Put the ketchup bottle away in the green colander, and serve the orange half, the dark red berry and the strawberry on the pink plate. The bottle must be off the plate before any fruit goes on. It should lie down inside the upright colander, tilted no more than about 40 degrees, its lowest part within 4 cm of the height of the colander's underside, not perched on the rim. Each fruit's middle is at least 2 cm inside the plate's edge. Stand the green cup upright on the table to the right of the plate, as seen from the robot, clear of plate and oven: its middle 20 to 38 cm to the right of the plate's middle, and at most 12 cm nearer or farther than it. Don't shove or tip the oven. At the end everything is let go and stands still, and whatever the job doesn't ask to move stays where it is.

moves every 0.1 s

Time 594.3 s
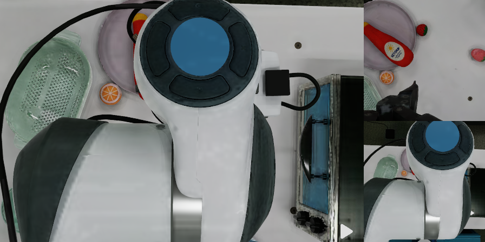C588 R503656260504600499574497433083e501573141

R496513506500495500500
R492526513500491500500
R489536518500487501500
R486544522500486501500
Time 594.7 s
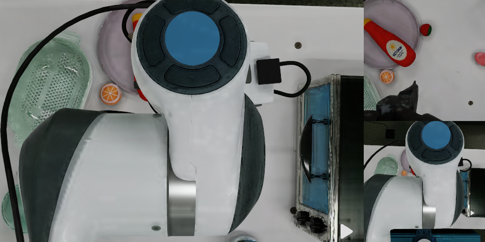C588 R501661263504600499579497438083e501574144

R484546523500485501500
R484544522500485501500
R483543522500484501500
R484541521500484501500
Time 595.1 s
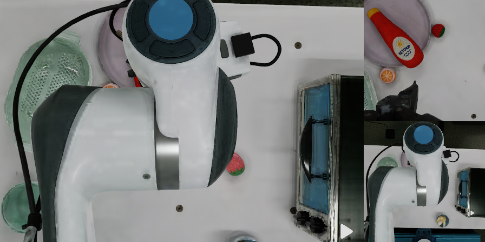C588 R498675270503600499587497451083e500577152

R484539521501484501500
R485539522501484501500
R485540523501484501500
R485539523500485501500
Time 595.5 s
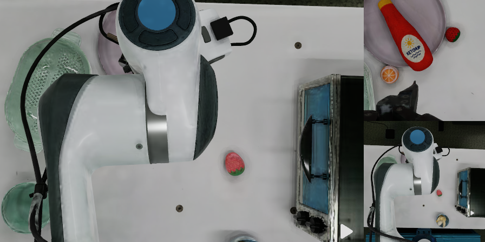C588 R494688275502600500593498465083e500580160

R485539525500485501500
R485539527500484501500
R485538528501484500500
R485539529501484500500
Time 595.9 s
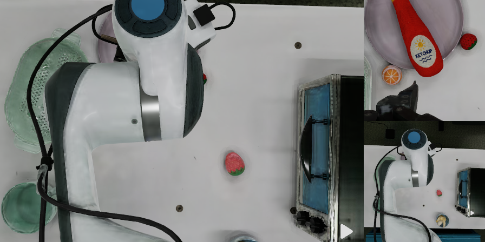C588 R490699279501600499597499477083e499584167

R486539529501484500500
R487538529501484500500
R488539529501484499500
R488540530501484499500
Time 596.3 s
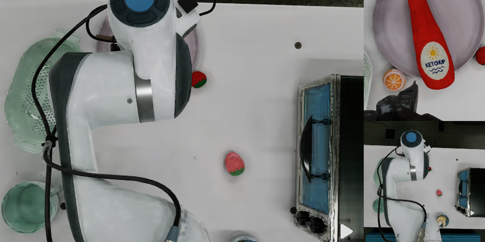C588 R485713286500600499600500493083e499592176

R488539529501484499500
R488537529501485499500
R489532527501486499500
R491526524501488500500
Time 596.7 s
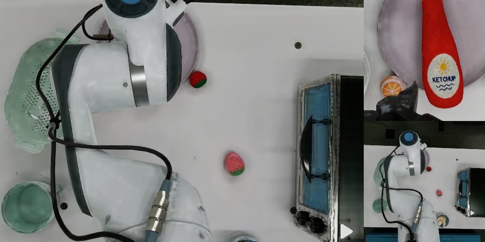C588 R482724291500600499600500507083e498599184

R494516519501491500500
R495512517501493499500
R496509515501493499500
R496509513501494499500
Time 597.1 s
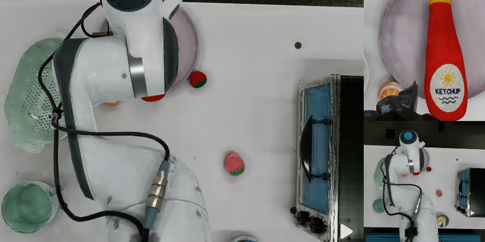C588 R480729295499600499599501513083e498604188

R496509512501494499500
R497509511501495499500
R497508511501495499500
R497508511501495499500
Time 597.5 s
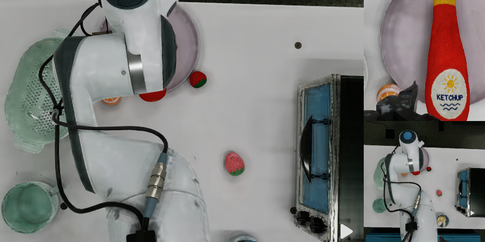C588 R480732296499600499599501517083e498607190

R496507511501495499500
R497505510501496499500
R498503509501497499500
R499501507501497499500
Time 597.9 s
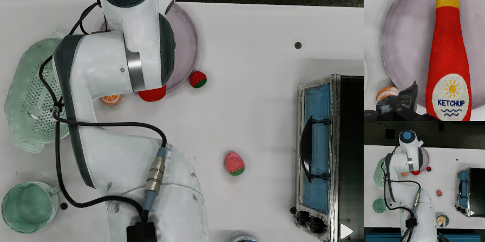C588 R479734297499600499598501518083e497609191

R499499506
R499499505
R499499505
R499499504
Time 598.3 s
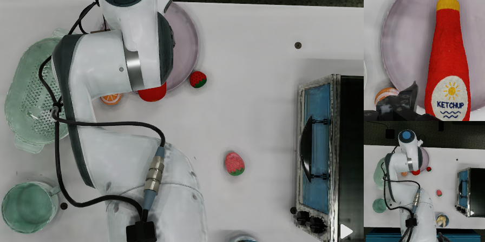C588 R479733298500600499598500520083e497609191

R500500503
hold
hold
hold
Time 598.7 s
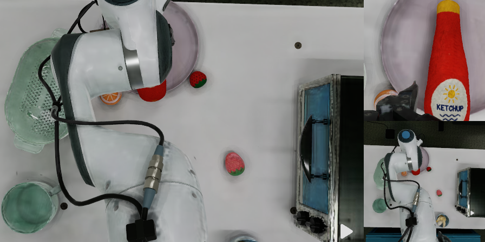C588 R479734299500600500598500521083e497610191

hold
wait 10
R500514500
R500529500500501500500
R501541500
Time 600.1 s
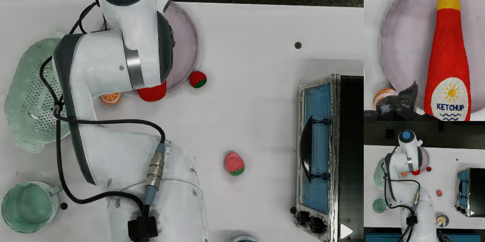C588 R479735298500600499598500521083e497610192

R501550503
R501552505
R501548506
R501542507
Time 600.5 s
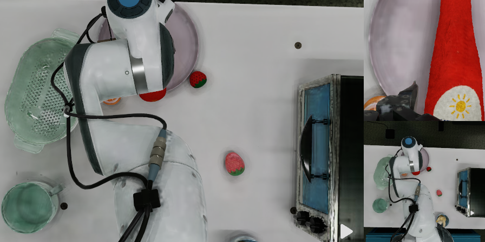C588 R479751297500600497598501521083e497617196

R501531508
R502524508503502499500
R502515508503502499500
R502510508502502499500
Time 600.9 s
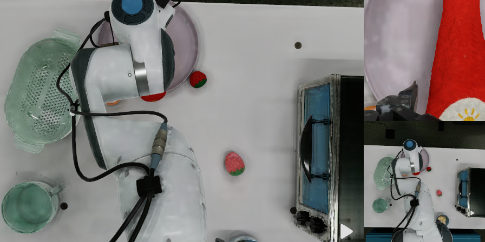C588 R478757297499600498598501521083e497621197

R502506507
R503505507
R503505506
R503505505
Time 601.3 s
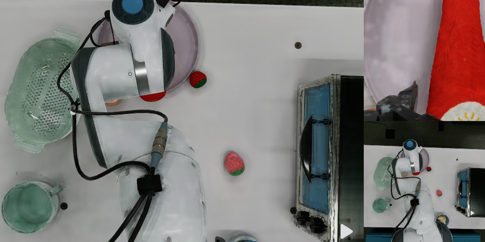C588 R478758298499600498598501521083e497622198

R503505504
R503505504
R502504504502501499460
R501503504502501499460
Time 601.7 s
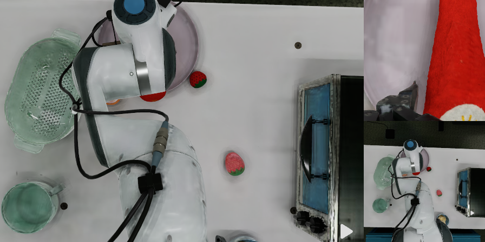C588 R479759298499600498598501520083e498623198

R499502502501501499460
R499501500501501499460
R499503498500501499460
R499503497500500500460
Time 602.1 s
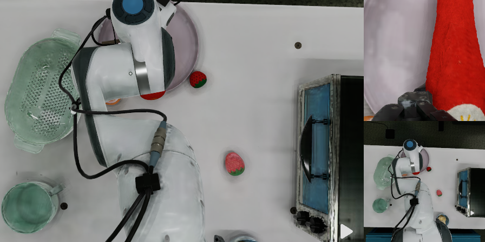C588 R479758300500600500598500520054e497623198

R499503496499500500460
R499503496499500500460
R499503496499500500460
R499503496
R499503496
R499503496
R499503496
R499494496
R499485496
R497467495500503500490
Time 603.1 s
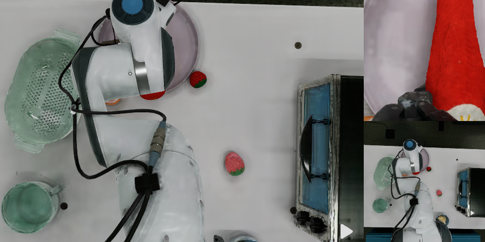C588 R479758300500600500598500519053e497622198

R495450494500506500490
R488436491501509500490
R482429484501510500490
R475435478501511500490
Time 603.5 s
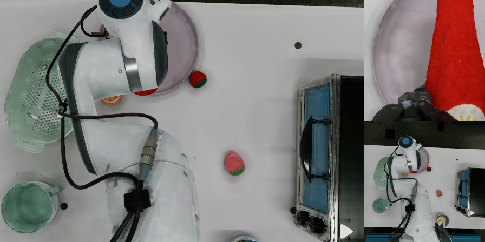C588 R475746302501600503599499511053e495616195

R470445472500510501490
R466457469500510501490
R463466468500510501490
R464471470500510501490
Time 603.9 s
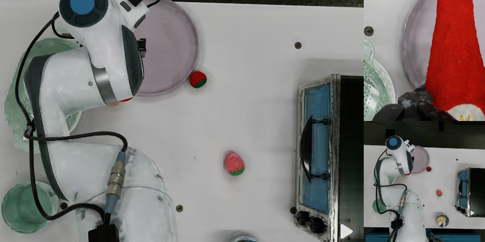C588 R464735296502600504600498501053e491607189

R462476472500510501490
R461478474501511501490
R463481476502510502490
R462483477502510502490
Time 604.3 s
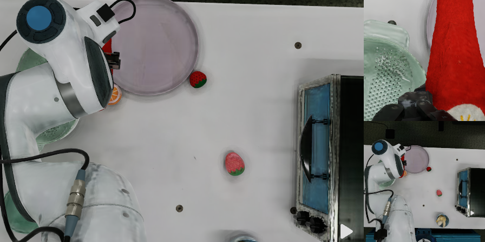C588 R451733290503600505600498491053e486604186

R462485476502510502490
R464485477502510501490
R462486477502510501490
R462486477503510501490
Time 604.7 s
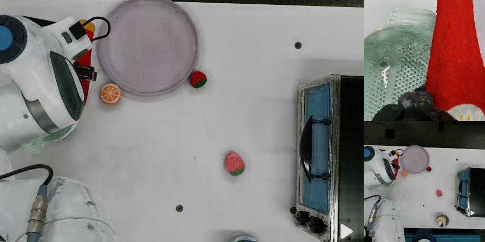C588 R440732286503600506598498483053e482602183

R464486478503510501490
R468486480503509501490
R474486482502508500490
R480486485502507500490
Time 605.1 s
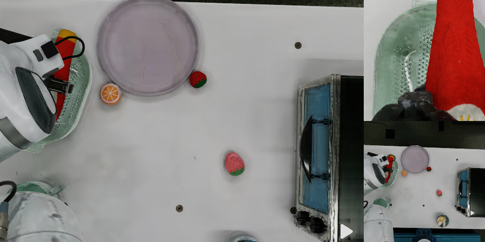C588 R426732280503600508596499473053e476602181

R490486490502505500490
R494488492502503500490
R496490494502503500490
R497491494501503500490
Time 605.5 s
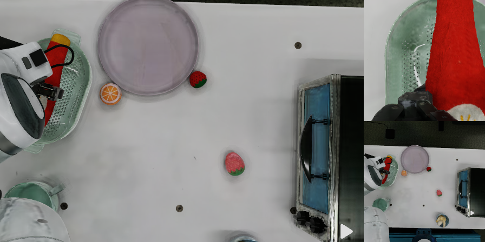C588 R422732278503600508595500469053e474602180

R496491494
R496492494
R496493495502502499490
R496494495
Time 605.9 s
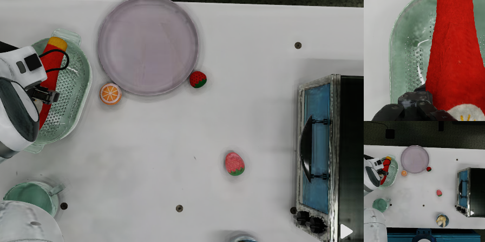C588 R419733276503600508594500467053e473602179

R496494496
R498494497
R501493499
R503493501
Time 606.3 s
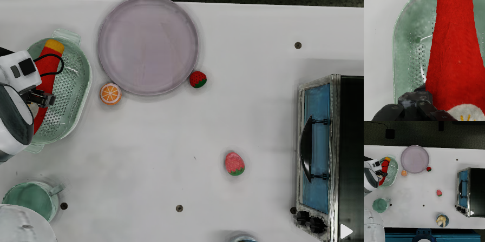C588 R418733275504600509594499466053e472602179

R504492502
R504492501
R503493500
R503493499
